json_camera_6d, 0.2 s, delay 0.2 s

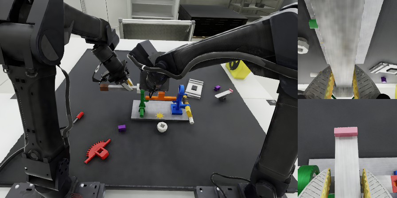R 15 -59 632, -5 6 100, 100 7 5, 28. L -75 -51 641, 50 66 56, 1 -65 76, 16. Camera 522, 4 -76 -65
{"right": {"position": [0.015, -0.059, 0.632], "rotation": [0.069, -0.996, 0.060, 0.996, 0.072, 0.045], "gripper": 0.028}, "left": {"position": [-0.075, -0.051, 0.641], "rotation": [-0.864, 0.374, 0.337, 0.012, -0.654, 0.757], "gripper": 0.016}}

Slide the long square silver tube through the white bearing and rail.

{"right": {"position": [0.017, -0.061, 0.602], "rotation": [0.070, -0.996, 0.053, 0.996, 0.072, 0.049], "gripper": 0.027}, "left": {"position": [-0.075, -0.051, 0.641], "rotation": [-0.864, 0.374, 0.337, 0.012, -0.654, 0.756], "gripper": 0.000}}
